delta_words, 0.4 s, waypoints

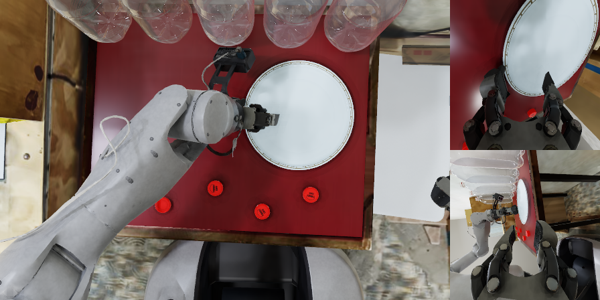R 329 943 -40, -66 29 69, 27 95 -15, 33. L 4 988 83, 42 91 7, 90 -41 -13, 61. Camera 1018, -6 100 2, 100 6 0

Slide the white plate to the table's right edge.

R left 23 down 44 near 12 tipnear 2 cw 1 tipleft 5 close 1 L right 72 up 1 near 8 tipnear 2 close 1
